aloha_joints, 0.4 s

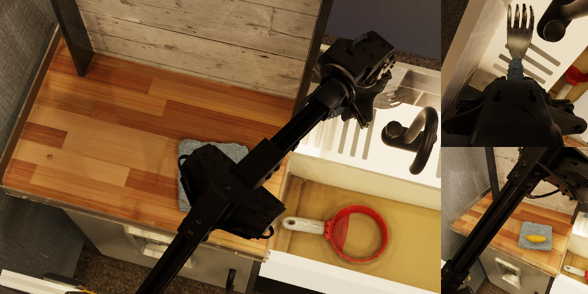R joints -27 50 -37 3 78 30, 422 -210 193, 1 0 -100, -84 -54 -1, 20. Camera 16 -135 999, 34 9 -93, 26 -96 0
[-0.464, 0.877, -0.648, 0.058, 1.353, 0.532, 0.41]

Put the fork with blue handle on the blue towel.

[-0.461, 0.848, -0.609, 0.055, 1.319, 0.534, 0.00]
